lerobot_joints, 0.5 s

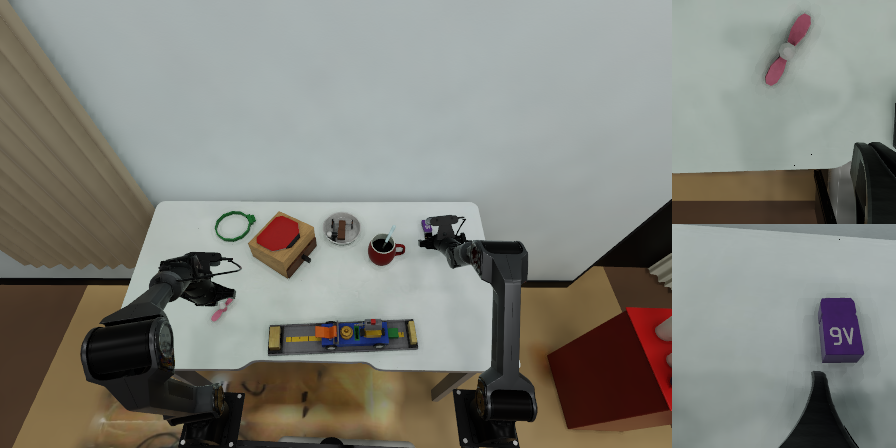R joints -3 146 -77 -13 -25 3, 548 -299 41, 75 9 -66, 13 -99 0, 45. L joints 11 85 -40 -5 39 16, 251 338 201, 14 -1 -99, -4 -100 0, 0. Camera -110 18 1065, 57 1 -82, 0 -100 -1
{"right_j1.pos": -3.0, "right_j2.pos": 145.9, "right_j3.pos": -77.1, "right_j4.pos": -12.5, "right_j5.pos": -24.9, "right_j6.pos": 2.8, "right_grip.pos": 45, "left_j1.pos": 11.4, "left_j2.pos": 85.4, "left_j3.pos": -40.0, "left_j4.pos": -4.7, "left_j5.pos": 39.4, "left_j6.pos": 16.0, "left_grip.pos": 0}

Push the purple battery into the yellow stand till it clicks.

{"right_j1.pos": -3.0, "right_j2.pos": 146.0, "right_j3.pos": -77.4, "right_j4.pos": -12.7, "right_j5.pos": -25.9, "right_j6.pos": 2.5, "right_grip.pos": 46, "left_j1.pos": 11.4, "left_j2.pos": 85.4, "left_j3.pos": -40.0, "left_j4.pos": -4.7, "left_j5.pos": 39.4, "left_j6.pos": 16.0, "left_grip.pos": 0}
